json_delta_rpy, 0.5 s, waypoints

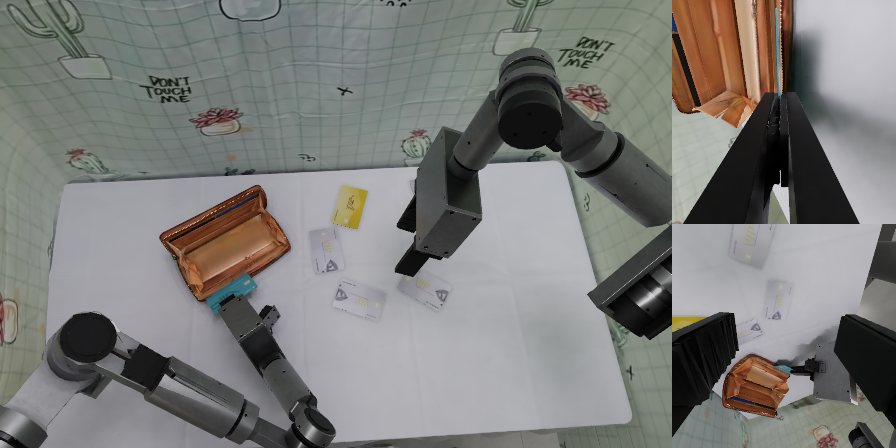R 420 -103 197, -23 28 -93, -94 17 28, 70. L 381 184 42, 67 49 -56, -49 -28 -82, 1. Camera 190 14 832, 39 -2 -92, -5 -100 0

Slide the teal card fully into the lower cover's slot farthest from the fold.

{"right": {"position": {"x": 0.0, "y": 0.0, "z": -0.1}}, "left": {"position": {"x": 4.7, "y": 3.6, "z": 0.4}, "rotation": {"roll": 0.1, "pitch": 0.0, "yaw": -0.1}, "grip": 0.00}}
